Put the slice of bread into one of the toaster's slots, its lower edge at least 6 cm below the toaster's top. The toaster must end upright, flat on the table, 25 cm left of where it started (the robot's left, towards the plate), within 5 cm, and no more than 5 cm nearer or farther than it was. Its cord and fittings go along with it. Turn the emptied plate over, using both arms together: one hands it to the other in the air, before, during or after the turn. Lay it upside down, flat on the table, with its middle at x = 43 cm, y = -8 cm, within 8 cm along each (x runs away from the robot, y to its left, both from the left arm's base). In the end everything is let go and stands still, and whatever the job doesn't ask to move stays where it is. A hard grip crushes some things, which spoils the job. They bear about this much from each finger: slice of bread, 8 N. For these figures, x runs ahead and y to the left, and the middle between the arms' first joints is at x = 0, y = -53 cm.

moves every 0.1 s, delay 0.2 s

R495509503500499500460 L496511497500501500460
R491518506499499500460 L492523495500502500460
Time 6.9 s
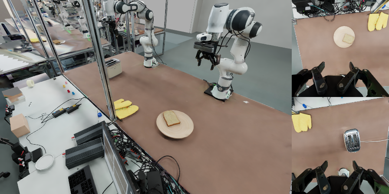C537 R415608650505600508435497576085e495559726 L596605464502600497435504576086e684558542

R480538512498497501460 L484547489500505500460
R471554519498495501469 L477567484501508500460
R466567525497494501485 L473582482501510500460
R464573529497493502493 L471590481501511500460
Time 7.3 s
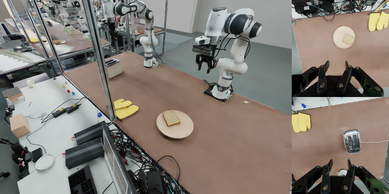C537 R412614651504600508434497575049e495559727 L593611462502600497436504577051e682559540

R465574530497493502500 L470591481501512501468
R465574529497493502500 L470589482501512501482
R465573527497493502500 L470586482501512501494
R464573525497493502500 L470585482500512501500
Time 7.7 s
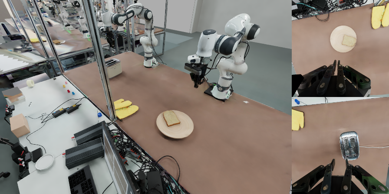C537 R400636659503600505430498571038e494560728 L585638456502600498443503582004e676561534

R465571523497493501500 L469584481500512501500
R466569520496494501500 L468585480500512501500
R472556515496495500500 L468585479500512501500
R477544511496496500500 L468585478500512500500
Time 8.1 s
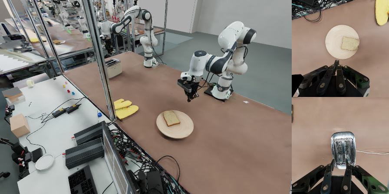C537 R389658667500600504425498566038e490561725 L576665450501600500452501588000e666567524

R486524504497498500500 L466582476499512500500
R492509499497499500500 L465580474499512500500
R497499497 L468565476499510501500
R499495496497499500500 L472551479499509501500
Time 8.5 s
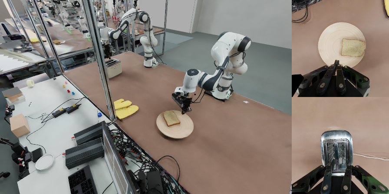C537 R383672672500600503423498564038e484563720 L569692446501600501461499592000e655576513

R499495496497499500500 L479527484499506500500
R499495496 L486509488498505500500
R499495496 L490497491498504500500
R499495496 L494492494498503500500
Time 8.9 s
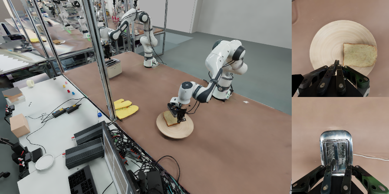C537 R383673672500600503423498564038e484563719 L563710442501600502466498594000e647587505

R499495496 L496493496498503500500
R499495497 L497495497499503500500
R499496499 L498495498499503500500
R500497500 L498495498
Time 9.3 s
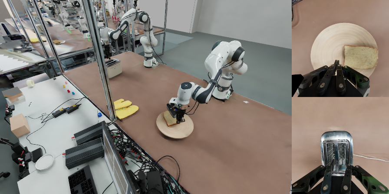C537 R382673671500600501422499563038e484563719 L562710440500600501467499594000e646588505

R501498501 L498495498
L498495498
L498495498
L498496498
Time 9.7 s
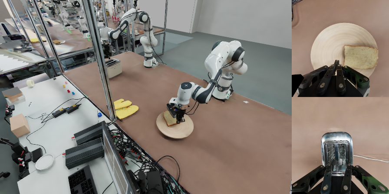C537 R382672671500600500422500563038e484563719 L562710440500600501467499594000e646588505

L499497499
L501498499
hold
hold
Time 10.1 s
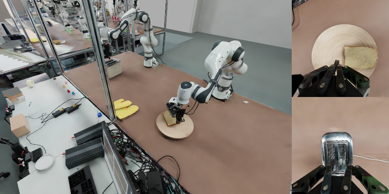C537 R382672671500600500422500563038e484563719 L561709440500600500469500595000e646588505

hold
hold
hold
R502501501
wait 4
R507502495 L498510503500498500500
R514505490 L496520505500497500500
R514511489 L496530506500497500500
R511516490 L495539507500496500500
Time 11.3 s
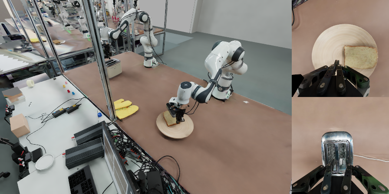C537 R383672671500600500422500563038e484563720 L561709440500600500469500595000e646589505

R505521492 L493539508499496500500
R502524493 L491537509499496500500
R499528494 L490525513498497501500
R497532493 L488515516498497501500
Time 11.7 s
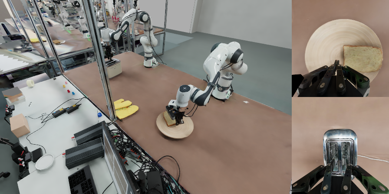C537 R386676670501600500422501562038e485563720 L561717442501600502469499595000e644592504

R496534493 L488508519498497501500
R495535493 L490505522498496501500
R494527493 L491505524498496501500
R493518493 L493505526498497501500
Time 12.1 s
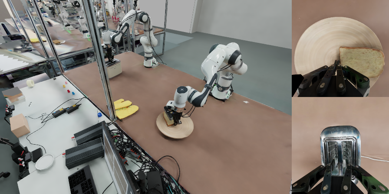C537 R388683670501600499423501563038e484564718 L558721446501600502469499595000e642594504

R493510493 L494503527499497500500
R494505493 L495502529499497500500
R494504493500499502462 L496501531499497500500
R494504493500499502462 L496502532499497500500
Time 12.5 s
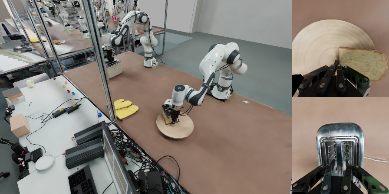C537 R388688670501600500423501564038e482565716 L555721450501600501469499595000e641593506

R494504493500499501462 L499502527500496501500
R495504494500499501478 L502503521500496501500
R494504495501499501490 L506498509500496501500
R494504495501499501490 L508492501500497501500
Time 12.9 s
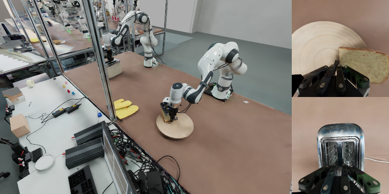C537 R387687669501600500423501563011e482565716 L553720455501600500469500595000e640592508

R494504495501499501490 L511475492500497501500
R494504495 L514460485500497500500
R494497495 L516447480
R494490495 L515440478
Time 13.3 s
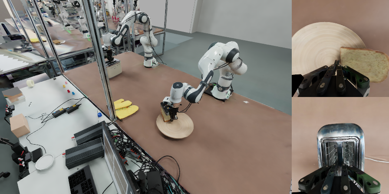C537 R387687669501600500423501563011e482565716 L553718454501600500468500595000e641591508

R494481495 L511448482
R494472495 L508459487
R494465495 L504478495
R493459495 L500492501
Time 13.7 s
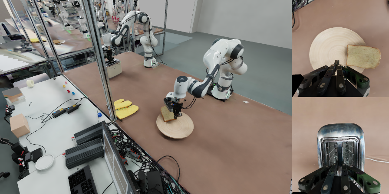C537 R388687669501600500423501563011e482565716 L558699446502600498467502594000e647585509

R493462496 L498501504
R495467498 L497503505502499502500
R496472499 L497503505502499502500
R498475500 L497503505502499502500
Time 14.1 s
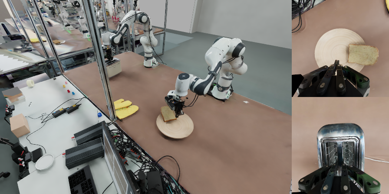C537 R387684668502600500422502563011e482565716 L559697445502600498467502594000e648583510

R498476501 L497503505502499502500
R497476501 L497503505502499502500
R497476500 L497503505
R497476500 L498503504
R497476500 L499503503
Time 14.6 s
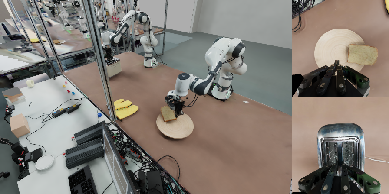C537 R387683668502600500422502563011e483564716 L559697445502600499466501594000e648583510

R497476500 L499503501
R497476500 L499502501
R497478500 L499502500
R498483500 L499502500
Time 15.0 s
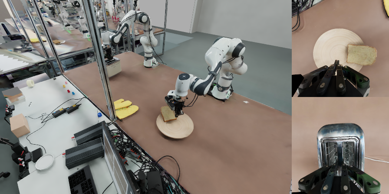C537 R386682668502600500422501562011e483564717 L559697446501600500466500594000e648583510

R500491500 L499502500
R500498501 L499502500
R500502501 L499502500
R500503501 L499502500
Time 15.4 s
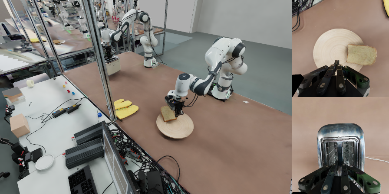C537 R386676668500600500422500562011e485563719 L559697446501600500466500594000e648583510

R499503501
R499503500
R499503500
R499503500
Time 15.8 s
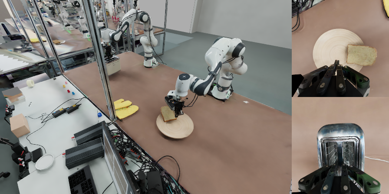C537 R386676668500600500422500562011e485563719 L558697446500600500466500594000e648583510

R499503500
R507503493 L506500495505498503534
R514503486 L513500490509495506534
R528503472 L526499479517491512534
R540502461 L536499471523487516522
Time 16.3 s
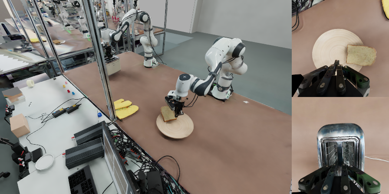C537 R387676667500600500422500563011e485563719 L558697446499600502465497594006e649583509

R549501453 L543498466527486518511
R555499449 L546497466529485519500
R556498449 L541498469530485519500
R556497449497500501490 L535497470530485520500
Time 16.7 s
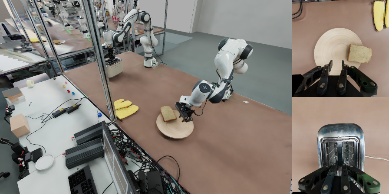C537 R397678657501600503422499563011e487563717 L569697437480595524456470584034e658584501

R560497444495501500488 L530497468530486521500
R564497440495500500488 L528497466531486521500
R561498443496500500488 L528500464531486521500
R557498446496500499490 L529503463531486522500
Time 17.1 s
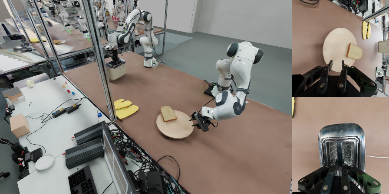C537 R411678642499600504422497563012e491562716 L584696428455577545453437562035e670589489

R546499456496500499490 L518521471524490517500
R536499463497501499490 L508538480517494513500
R520498476497501499490 L496545491509498507500
R509498484497501499490 L487543498505500504500
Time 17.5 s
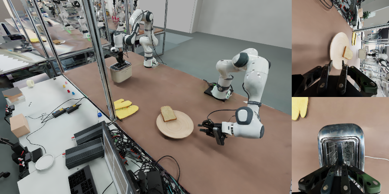C537 R428678628499600503422498562011e494562715 L596699419434553554460415535035e680602478

R502499489497501499490 L487526500503502502500
R501499492497501499490 L490512498
R501500492497501499490 L493502497
R501500492497501499490 L495499498
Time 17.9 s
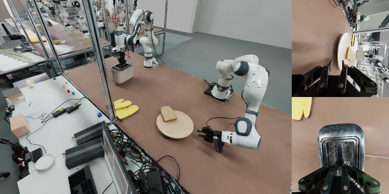C537 R432677625499600503422498562011e494562714 L595711418430545556464411528035e681613472

R501500492497501499490 L496499499
R501500492497501499490 L497500501
R501500492497501499490 L497501502
R501500492 L497501502
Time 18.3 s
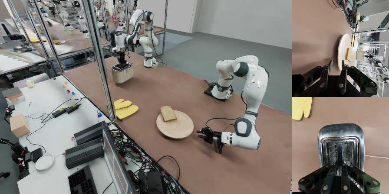C537 R431677625499600503422498562011e494562714 L594711417430546555465411529035e681615472

R502500494 L497501503
R502501495 L497501503
R502501497 L497501503
R502501497 L497501502
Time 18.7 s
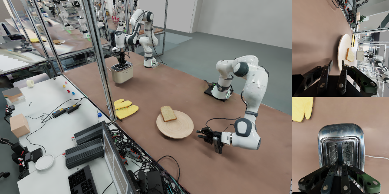C537 R431677624499600501422498563011e494562714 L594711417430546555465411529035e681615472

R501501497 L497501502
R501501497 L498502502
R501501497 L499502502
R501501497 L500502502
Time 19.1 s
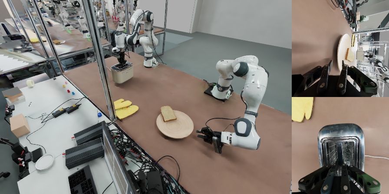C537 R431677624499600501422499563011e494562714 L594711417430546555465411529035e681615472

R501501497 L500502502
R501501497 L500502502
R500501498 L500502502
L500502502
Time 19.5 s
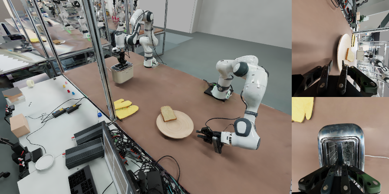C537 R432677624500600500422499563011e494562714 L594711417430546555465411529035e680615472

L500503501
L500503500
L501503499
L501502499
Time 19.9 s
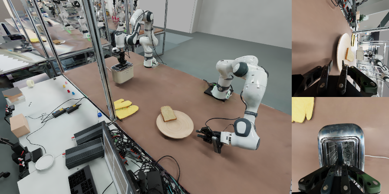C537 R432677623500600500423500563011e494562714 L593711417431545556466411529035e680615472

L502501499
L502501500
L502501500
L502501500
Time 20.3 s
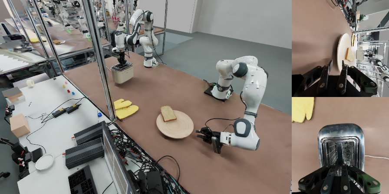C537 R432677623500600500422500563011e494562714 L593711417431545556466411529035e680616471

hold
hold
hold
hold
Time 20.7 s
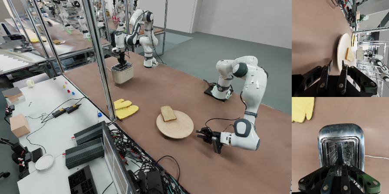C537 R432677623500600500422500563011e494562714 L593711417431545557466411529035e680616471

hold
hold
hold
hold
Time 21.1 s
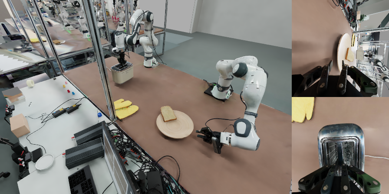C537 R432677623500600500422500563011e494562714 L593711417431545557465411528035e680616472

hold
hold
hold
hold
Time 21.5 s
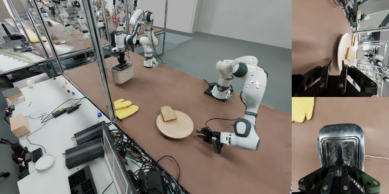C537 R432677623500600500422500563011e494562714 L594711417432546557464411529035e680616472

hold
hold
hold
hold
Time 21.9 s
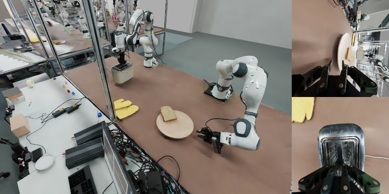C537 R432677623500600500422500563011e494562714 L594711417432546557464411529035e680616471

hold
hold
hold
hold
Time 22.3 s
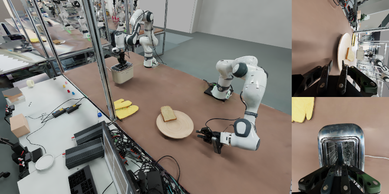C537 R432677623500600500422500563011e494562714 L594711417432546557464411529035e680616471

hold
hold
hold
hold
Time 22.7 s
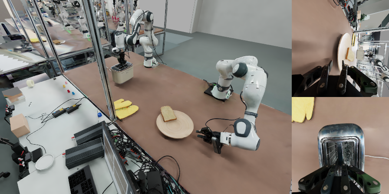C537 R432677623500600500422500563011e494562714 L594711417432546557464411529035e680616471

hold
hold
hold
hold
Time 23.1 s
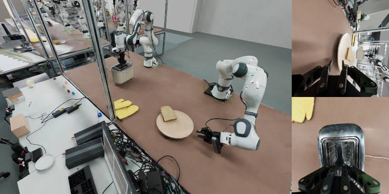C537 R432677623500600500422500563011e494562714 L594711417432546557464411529035e680616471

hold
hold
hold
hold
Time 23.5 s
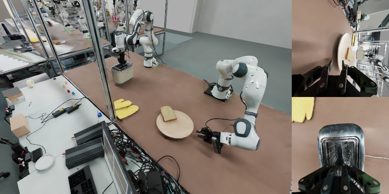C537 R432677623500600500422500563011e494562714 L594711417432546557464411529035e680616471

hold
hold
hold
hold
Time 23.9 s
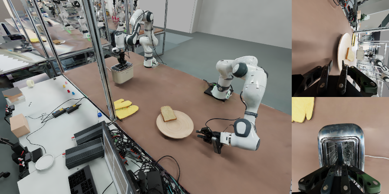C537 R432677623500600500422500563011e494562714 L594711417432546557464411529035e680616471

hold
hold
hold
hold
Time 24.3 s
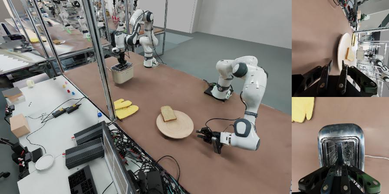C537 R432677623500600500422500563011e494562714 L594711417432546557464411529035e679616471

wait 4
R501505501 L492505506
R501511501 L485510512
R500517500 L479514518
R500522499 L474518521
R499523498 L475519521
R498522497 L477517521
R498521496 L480514518
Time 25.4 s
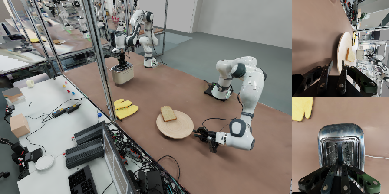C537 R432680624500600500422500563011e494562713 L588715421433545558465411529035e677617471

R498519496 L482511517
R498518496 L488507511499497501500
R498517497 L493504507499497501500
R499514497 L497501504499497502466
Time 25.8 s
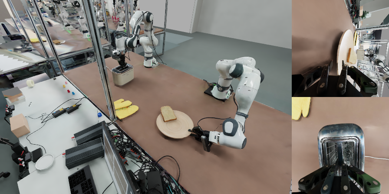C537 R432685624500600501422500563011e493563711 L582719426434546559464411529035e675618472

R499511497 L498500503499497502466
R499508497 L498500502499497502466
R499508497 L498500502499497502480
R499508497 L499500503499497502493
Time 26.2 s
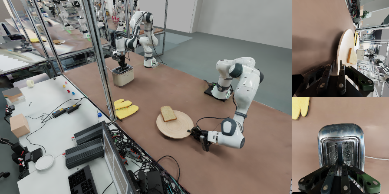C537 R432687624500600501422500563011e493564710 L581720427434546559464411529007e674618472

R499508497 L499500503499497502493
R499508497 L499500503499497502493
R499508497 L499500503499497502493
R499508497 L499500503499497502493
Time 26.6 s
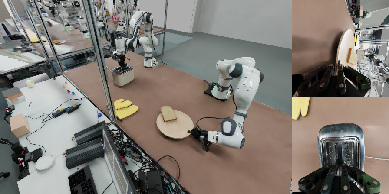C537 R432687624500600501422500563011e493564710 L581720427434546559464411529007e674618472

R499508497 L499500503499497502493
R499508497 L499499503
R499508497 L499499503
R499508497 L499498503
